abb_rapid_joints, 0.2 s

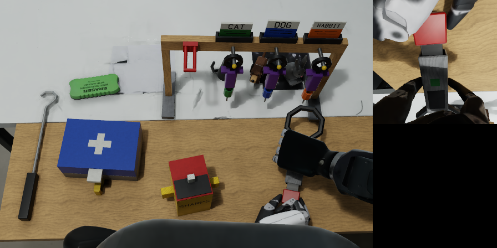R joints -77 -58 102 -18 -41 7 7, 424 -190 73, 34 -30 -89, 30 93 -20, 33, tips 7 103 159, 6 156 175, 0 109 113, -18 110 112, -34 114 112. L joints -41 7 -80 -2 128 2 -19, 352 -176 52, 82 -28 -50, -20 -96 20, 34, tips 15 90 167, 17 147 174, 13 100 115, 31 105 113, 47 106 109. Camera 103 25 872, 45 3 -89, 7 -100 0
T_ROB_R: MoveAbsJ [-77.2,-58.4,102.0,-18.0,-41.1,6.9,6.8], vmax, fine, tool0;
T_ROB_R: g_MoveTo 33.1;
T_ROB_R: Set_thumb [7.0,103.0,158.5];
T_ROB_R: Set_index [6.1,156.5,174.5];
T_ROB_R: Set_middle [0.0,108.7,113.2];
T_ROB_R: Set_ring [-18.0,110.4,112.0];
T_ROB_R: Set_little [-33.9,113.7,112.2];
T_ROB_L: MoveAbsJ [-40.8,6.9,-80.0,-2.5,127.6,2.1,-19.3], vmax, fine, tool0;
T_ROB_L: g_MoveTo 33.8;
T_ROB_L: Set_thumb [14.8,90.1,167.3];
T_ROB_L: Set_index [16.6,146.8,174.2];
T_ROB_L: Set_middle [13.2,100.5,115.4];
T_ROB_L: Set_ring [30.8,105.4,113.4];
T_ROB_L: Set_little [47.1,105.7,108.9];

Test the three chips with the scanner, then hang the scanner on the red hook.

T_ROB_R: MoveAbsJ [-77.0,-58.3,102.1,-18.5,-41.2,7.0,6.9], vmax, fine, tool0;
T_ROB_R: g_MoveTo 0.0;
T_ROB_R: Set_thumb [7.0,102.5,158.7];
T_ROB_L: MoveAbsJ [-41.8,6.8,-79.3,-1.8,126.6,2.0,-18.8], vmax, fine, tool0;
T_ROB_L: g_MoveTo 0.0;
T_ROB_L: Set_index [16.6,147.2,174.3];
